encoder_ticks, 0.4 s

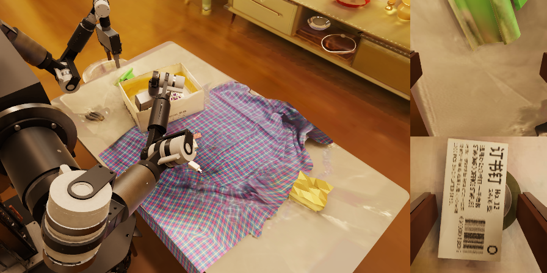R joints 155 -117 -135 -33 44 73 -37, 491 172 34, 11 44 -89, 99 -14 6, 48. L joints -120 -89 103 -109 -14 139 -21, 480 461 132, -4 -2 -100, 0 -100 2, 74. Camera 12 -788 1014, 42 52 -75, 77 -63 0
3811,720,511,1667,2552,2876,1624,48,685,1037,3222,807,1892,3629,1811,74

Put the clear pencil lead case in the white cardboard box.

3815,725,511,1640,2550,2896,1638,45,685,1037,3222,807,1892,3629,1811,74
